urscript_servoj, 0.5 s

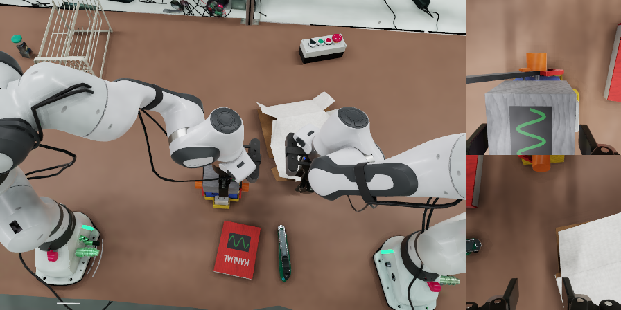R joints 23 -13 36 -160 35 151 -61, 195 -185 119, -8 17 -98, 100 1 -8, 48. L joints -48 10 -23 -133 6 141 16, 188 47 116, 0 1 -100, -100 -1 0, 88. Camera -200 1 1110, 43 3 -90, 8 -100 1
servoj([0.4093, -0.2230, 0.6250, -2.7872, 0.6071, 2.6329, -1.0592]) # right
rq_move(118) # right
servoj([-0.8350, 0.1728, -0.3967, -2.3189, 0.1007, 2.4678, 0.2768]) # left
rq_move(1) # left

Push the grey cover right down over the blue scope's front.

rq_move(116) # right
servoj([-0.7637, 0.0750, -0.4018, -2.3354, -0.1421, 2.3835, 0.5031]) # left
rq_move(35) # left
